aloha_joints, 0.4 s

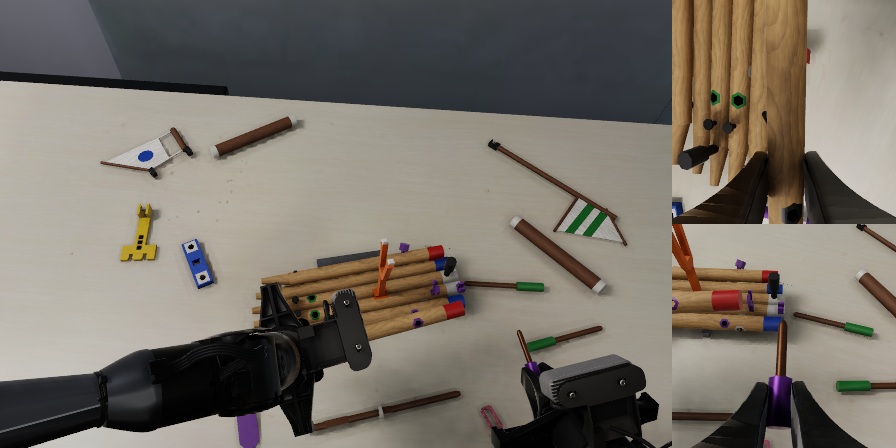R joints 23 31 -8 10 18 -9, 190 -233 161, 80 25 -55, 30 -95 0, 12. L joints -68 86 -56 24 46 -6, 211 32 114, 41 -11 -90, -87 -35 -35, 19. Camera -8 -31 734, 55 6 -83, 10 -99 0
[-1.180, 1.498, -0.978, 0.413, 0.804, -0.099, 0.19, 0.393, 0.540, -0.135, 0.169, 0.314, -0.155, 0.12]

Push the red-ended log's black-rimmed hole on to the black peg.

[-1.150, 1.684, -1.013, 0.436, 0.727, -0.069, 0.00, 0.393, 0.540, -0.135, 0.169, 0.314, -0.155, 0.00]
